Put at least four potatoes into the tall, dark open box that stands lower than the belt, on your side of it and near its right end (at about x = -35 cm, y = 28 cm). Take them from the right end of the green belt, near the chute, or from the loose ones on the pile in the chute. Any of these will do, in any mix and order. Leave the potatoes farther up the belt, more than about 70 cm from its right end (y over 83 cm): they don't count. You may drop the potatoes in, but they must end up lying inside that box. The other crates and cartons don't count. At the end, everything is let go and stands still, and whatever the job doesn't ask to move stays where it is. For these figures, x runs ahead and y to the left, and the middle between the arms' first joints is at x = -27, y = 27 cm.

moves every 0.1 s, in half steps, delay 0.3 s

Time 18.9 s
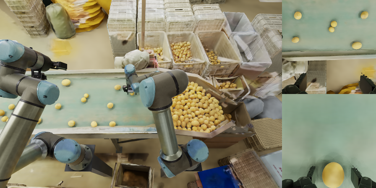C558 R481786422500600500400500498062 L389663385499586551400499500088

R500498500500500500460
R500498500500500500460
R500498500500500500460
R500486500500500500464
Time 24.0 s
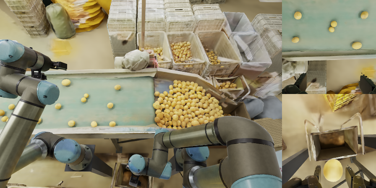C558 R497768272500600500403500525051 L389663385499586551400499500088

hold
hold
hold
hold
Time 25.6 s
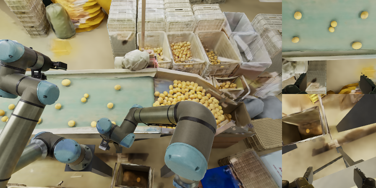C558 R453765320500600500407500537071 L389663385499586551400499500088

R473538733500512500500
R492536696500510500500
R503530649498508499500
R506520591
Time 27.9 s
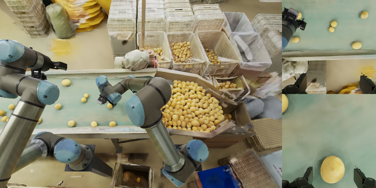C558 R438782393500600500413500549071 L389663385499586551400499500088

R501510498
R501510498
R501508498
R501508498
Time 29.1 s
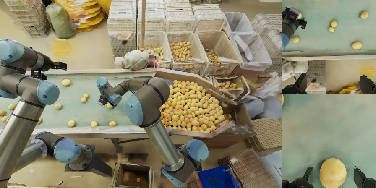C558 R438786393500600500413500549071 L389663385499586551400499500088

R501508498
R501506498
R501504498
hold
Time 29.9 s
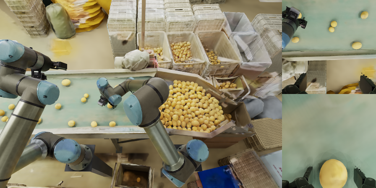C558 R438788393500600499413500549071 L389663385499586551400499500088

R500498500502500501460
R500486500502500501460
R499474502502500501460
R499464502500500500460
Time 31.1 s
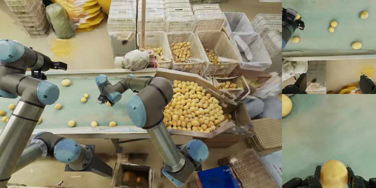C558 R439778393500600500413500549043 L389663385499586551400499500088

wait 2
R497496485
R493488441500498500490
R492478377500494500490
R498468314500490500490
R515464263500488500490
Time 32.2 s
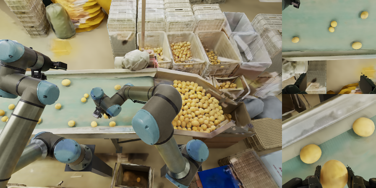C558 R439770357500600500410500543043 L389663385499586551400499500088

R660494249501484498490
R671504286501486498490
R669512325500486500490
R653516368500488500490
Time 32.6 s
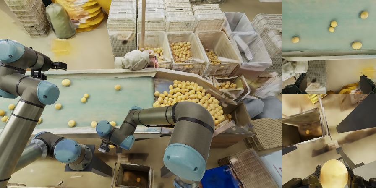C558 R459766305500600500406500534043 L389663385499586551400499500088

R624516406500492500490
R580510446
R537506478
R509502495
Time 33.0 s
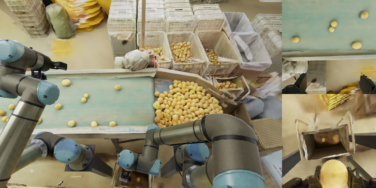C558 R488768275500600500404500526043 L389663385499586551400499500088

hold
hold
hold
R503500500500498500521
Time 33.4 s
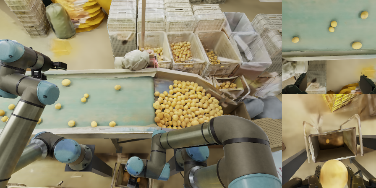C558 R495769270500600500403500526043 L389663385499586551400499500088

R502500501500498500521
R502500501500498500521
R500500500498500499513
hold
hold
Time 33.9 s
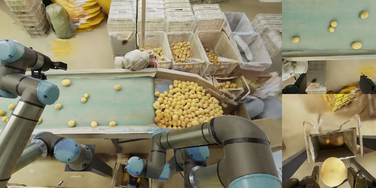C558 R495769270500600500403500525057 L389663385499586551400499500088

hold
hold
hold
hold
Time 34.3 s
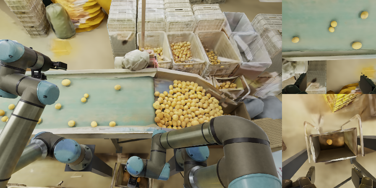C558 R495769270500600500403500525064 L389663385499586551400499500088

R489498507
R462496529500496500500
R422494561500492500500
R388494598500488500500
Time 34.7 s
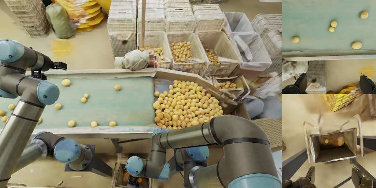C558 R495769270500600500403500525064 L389663385499586551400499500088

R367496635500486500500
R359502669500484500500
R362510700500482500500
R379518718501482498500
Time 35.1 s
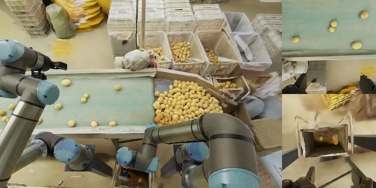C558 R480767282500600500402500519064 L389663385499586551400499500088

R401524725501482498500
R427530714500484500500
R451530693500486500500
R473528652500488500500
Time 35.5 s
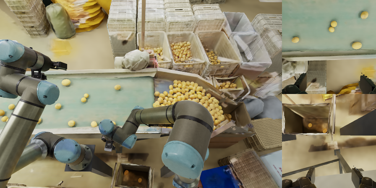C558 R456769319500600500400500508064 L389663385499586551400499500088

R488518597500492500500
R498510542
R500502510
hold
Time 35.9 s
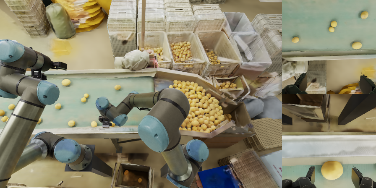C558 R447774351500600500400500500064 L389663385499586551400499500088

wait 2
R500512497500500500495
R501520496500500500495
R501526496
R504522495
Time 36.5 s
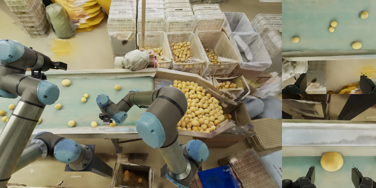C558 R447775355500600500400500499064 L389663385499586551400499500088

R501522496
R502518494
R501518496
R502516497
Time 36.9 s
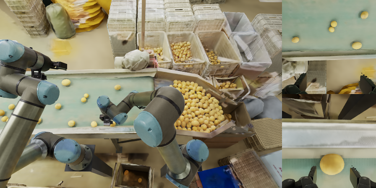C558 R447779354500600500400500499059 L389663385499586551400499500088

R501516498
R501514498
R501512498
R501510498
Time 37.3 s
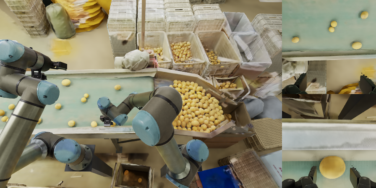C558 R447782354500600500400500499059 L389663385499586551400499500088

R501510498
R501510498
R501508498
R501508498
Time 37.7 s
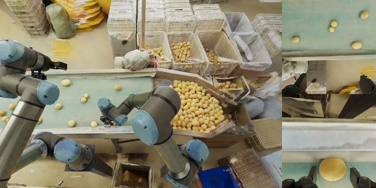C558 R447783354500600500400500499059 L389663385499586551400499500088

R501508498
R501508498
R501506498
R501506498
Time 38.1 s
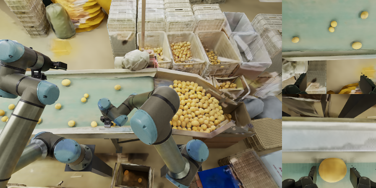C558 R447785354500600500400500499059 L389663385499586551400499500088

R501506498
R501506498
R501508498
R501508498
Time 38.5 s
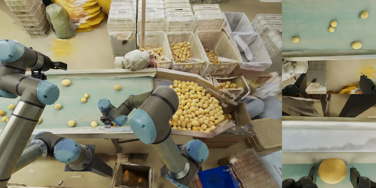C558 R447786354500600500400500499059 L389663385499586551400499500088

R502508497
R502506497
R501504498
hold
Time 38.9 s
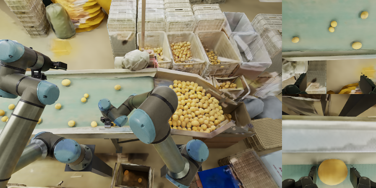C558 R447787354500600500400500499059 L389663385499586551400499500088

hold
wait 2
R501500498500500500460
R501500498500500500460
R500500500500500500460
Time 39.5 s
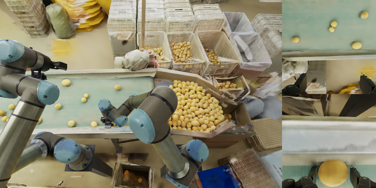C558 R447787354500600500400500499059 L389663385499586551400499500088

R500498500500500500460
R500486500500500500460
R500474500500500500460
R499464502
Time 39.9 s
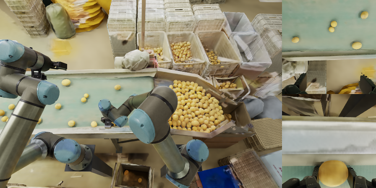C558 R447788354500600500400500499049 L389663385499586551400499500088

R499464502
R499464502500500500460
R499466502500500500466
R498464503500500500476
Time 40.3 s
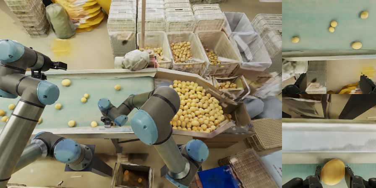C558 R447783354500600500400500499038 L389663385499586551400499500088

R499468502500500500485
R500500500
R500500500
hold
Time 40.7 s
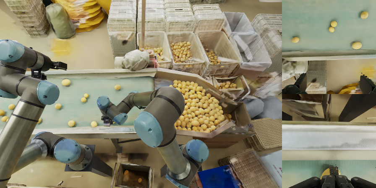C558 R447778354500600499400500499000 L389663385499586551400499500088

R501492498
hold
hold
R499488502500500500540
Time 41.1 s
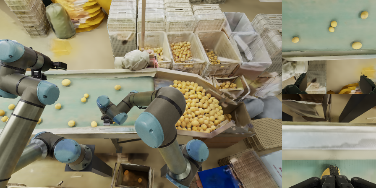C558 R447777354500600499400500499000 L389663385499586551400499500088

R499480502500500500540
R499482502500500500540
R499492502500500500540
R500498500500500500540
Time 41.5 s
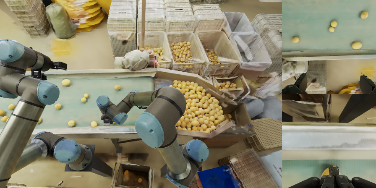C558 R447776353500600499400500499008 L389663385499586551400499500088

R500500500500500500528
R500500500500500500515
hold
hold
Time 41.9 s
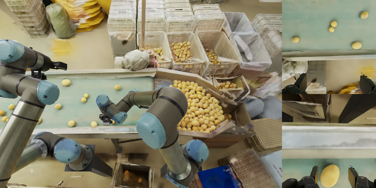C558 R447774354500600499400500499061 L389663385499586551400499500088

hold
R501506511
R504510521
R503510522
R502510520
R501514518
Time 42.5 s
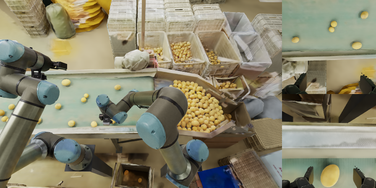C558 R447775354500600499400500499069 L389663385499586551400499500088

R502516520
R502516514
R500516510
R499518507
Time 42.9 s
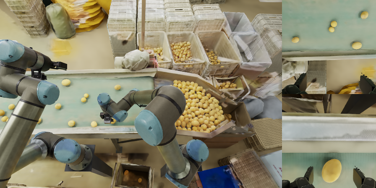C558 R448777358500600499400500499069 L389663385499586551400499500088

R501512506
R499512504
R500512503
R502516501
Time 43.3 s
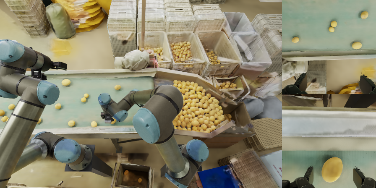C558 R448780359500600499400500499069 L389663385499586551400499500088

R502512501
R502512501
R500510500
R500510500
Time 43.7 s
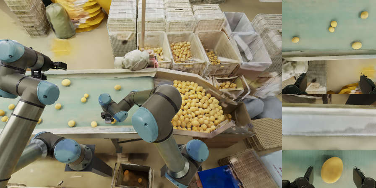C558 R448782360500600499400500499069 L389663385499586551400499500088

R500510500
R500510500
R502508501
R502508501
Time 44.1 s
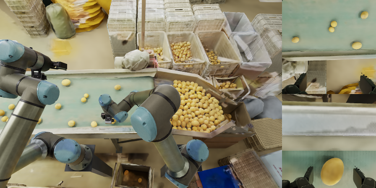C558 R448784360500600499400500499069 L389663385499586551400499500088

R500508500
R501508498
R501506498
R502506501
